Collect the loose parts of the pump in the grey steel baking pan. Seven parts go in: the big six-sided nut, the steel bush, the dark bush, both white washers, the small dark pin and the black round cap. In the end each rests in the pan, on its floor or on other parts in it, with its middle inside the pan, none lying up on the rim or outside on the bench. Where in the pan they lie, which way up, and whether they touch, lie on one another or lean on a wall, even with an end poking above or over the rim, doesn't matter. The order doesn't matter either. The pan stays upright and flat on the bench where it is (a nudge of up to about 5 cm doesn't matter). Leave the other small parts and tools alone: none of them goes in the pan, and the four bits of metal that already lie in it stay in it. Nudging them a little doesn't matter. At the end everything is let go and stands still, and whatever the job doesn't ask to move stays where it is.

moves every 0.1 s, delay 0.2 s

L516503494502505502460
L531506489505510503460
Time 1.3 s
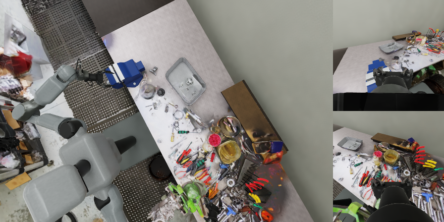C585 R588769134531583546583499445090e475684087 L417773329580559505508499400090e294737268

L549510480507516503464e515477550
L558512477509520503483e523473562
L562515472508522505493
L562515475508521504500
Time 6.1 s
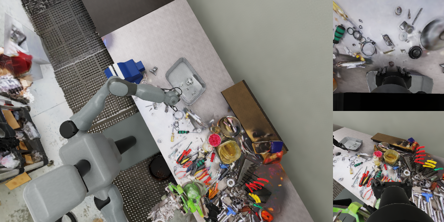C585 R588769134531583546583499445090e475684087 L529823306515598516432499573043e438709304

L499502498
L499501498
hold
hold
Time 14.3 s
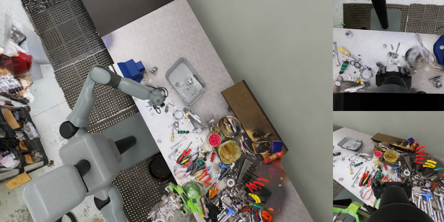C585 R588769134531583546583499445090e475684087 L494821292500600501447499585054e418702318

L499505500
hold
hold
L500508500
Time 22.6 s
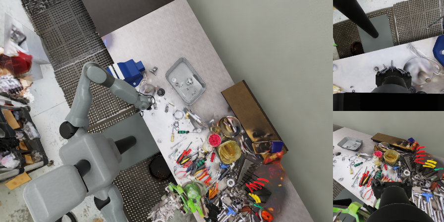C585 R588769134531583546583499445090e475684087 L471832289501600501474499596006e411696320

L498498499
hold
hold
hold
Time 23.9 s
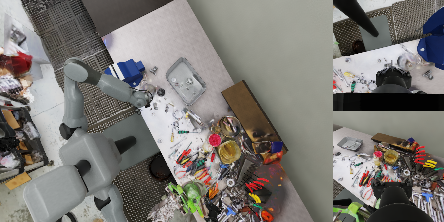C585 R588769134531583546583499445090e475684087 L477800295508599506474497596006e400680317

L544499549504499494495
L545500547504499494495
L545499546504499494495e523504493
L545499546504499494495e527502490
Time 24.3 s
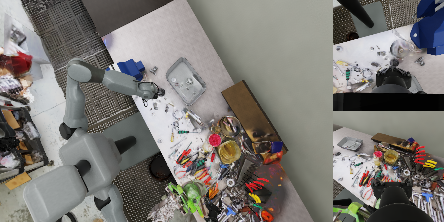C585 R588769134531583546583499445090e475684087 L494800314517598512473493596006e404681316

L544499550505499493495
L544502551505499493495
L544504548505499494495e531514490
L539520539504499494495e534519488
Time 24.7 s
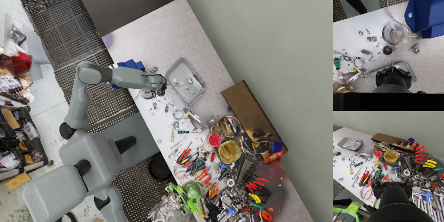C585 R588769134531583546583499445090e475684087 L512800332525595517473490596006e414685314

L531536535505499494495
L516552522504499496495
L510554510503500497495
L505543504
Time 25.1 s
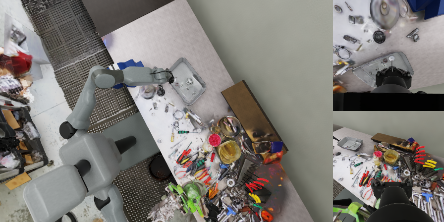C585 R588769134531583546583499445090e475684087 L525812345533591523470487595006e425695311

L503532503
L504514503500500500514e510507494
L502506501500500500512e508500494
L501499501500500499510
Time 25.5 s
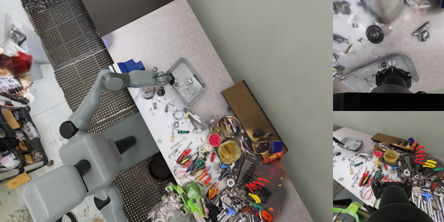C585 R588769134531583546583499445090e475684087 L526826346534591523470487595007e429704311

L500498501
L498482498
L495466495
L494451495
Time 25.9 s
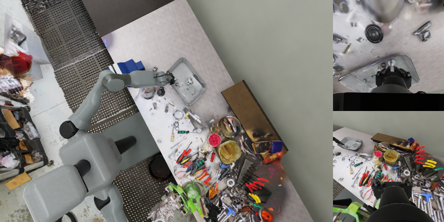C585 R588769134531583546583499445090e475684087 L526824346534591523470487595017e429701310

L492449493e485459495
L493457493500501500532e489464493
L494465495501501500532
L495484496500500501523
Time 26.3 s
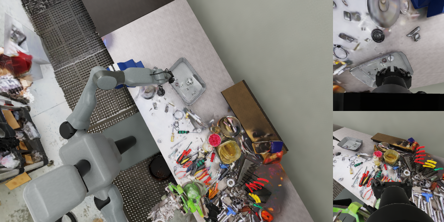C585 R588769134531583546583499445090e475684087 L524804344535591524470487595026e424690310

L498495499500500501507
hold
hold
hold
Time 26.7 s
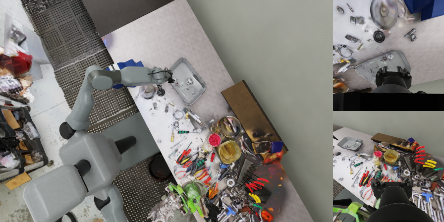C585 R588769134531583546583499445090e475684087 L523800343534591524471486595049e423685308

L501504493e501501500
L505512473498501500500e505505500
L510524442496503501500e510511498
L511534413494505502500e516518497
L507539389492506503500e520523495
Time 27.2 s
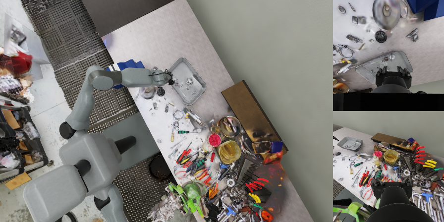C585 R588769134531583546583499445090e475684087 L525806330534592522472488595049e426689308

L498538373491506505500e522528494
L487533362490507506500e523531493
L476524357490508507500e522534492
L463514362490508508500e520535491
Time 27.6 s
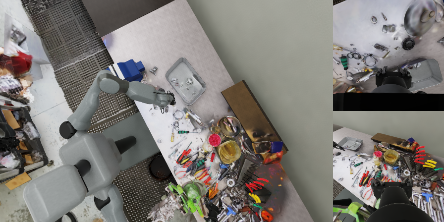C585 R588769134531583546583499445090e475684087 L524819288529595511478496597049e433697306

L455503370490508508500e518534490
L451493387492508507500e516533490
L451486405493507506500e513530490
L456483426494506506500e510525491
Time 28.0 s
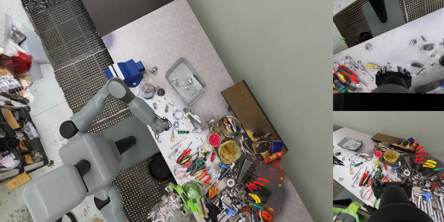C585 R588769134531583546583499445090e475684087 L508822238519598498487504599049e440710302

L465485448496506505500e507519493
L479489469497504502500e504512496
L491495487e501505499
L498498497
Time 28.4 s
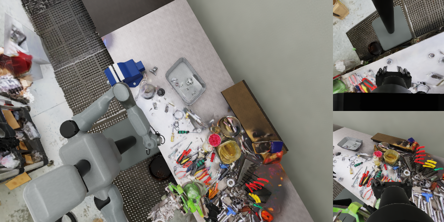C585 R588769134531583546583499445090e475684087 L493816216512599491494509599049e443718299

hold
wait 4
L500509499500498500500
L501518498500496500500
L501527497501496500500
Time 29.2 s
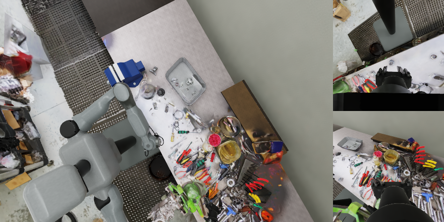C585 R588769134531583546583499445090e475684087 L493817215512599491493510599049e444720298

L502529496501496500500
L501526497
L502522499
L502516500
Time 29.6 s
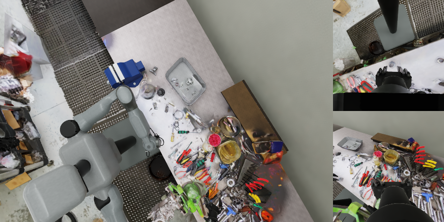C585 R588769134531583546583499445090e475684087 L493827214513599492488509599049e445725296

L502512499
L502507499500500500475
L501504500500500500475
L501502501500500500482
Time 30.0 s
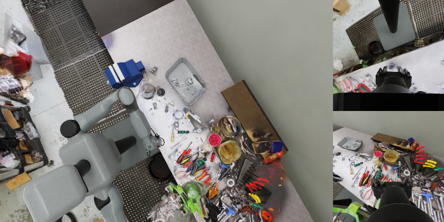C585 R588769134531583546583499445090e475684087 L494831214512599492488509599042e446728295

L501501501500500500490
L501501500500500500490
L500502501500500500490
L500501501
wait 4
L500486501
L500470501
L506453511
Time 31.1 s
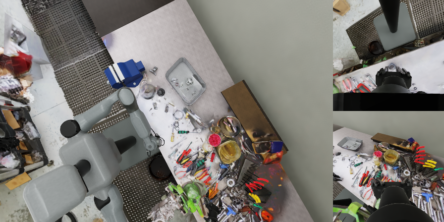C585 R588769134531583546583499445090e475684087 L493831214512599492488509599035e445726296

L510447521
L517462540502499497490
L520479550504500495490
L519492558505500495490
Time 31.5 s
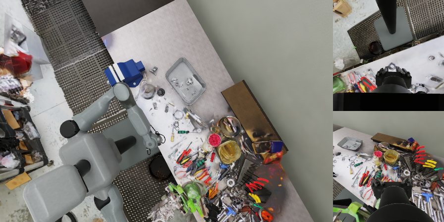C585 R588769134531583546583499445090e475684087 L497814223513599493488509599035e441719302

L519496558505499495490
L519498559505498495490
L519498559505499496490
L520498559505499496490
